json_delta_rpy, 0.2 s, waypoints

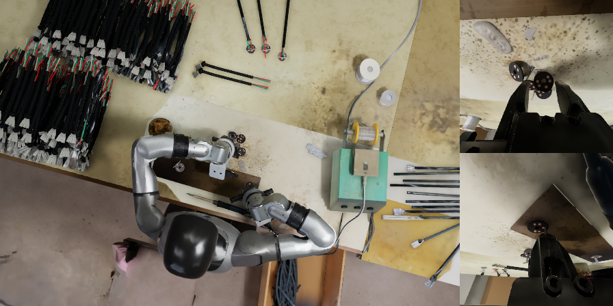R 168 -88 28, 31 27 -91, -66 76 0, 1. L 281 -6 22, 31 -10 -95, 5 99 -9, 35. Camera 112 -58 1452, 10 3 -99, 28 -96 0

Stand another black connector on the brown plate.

{"right": {"position": {"x": -0.2, "y": 1.6, "z": -1.0}, "rotation": {"roll": 0.2, "pitch": -0.2, "yaw": 0.2}, "grip": 0.00}, "left": {"position": {"x": 0.0, "y": 0.0, "z": -7.0}, "rotation": {"roll": 0.1, "pitch": 0.2, "yaw": -0.1}, "grip": 0.42}}
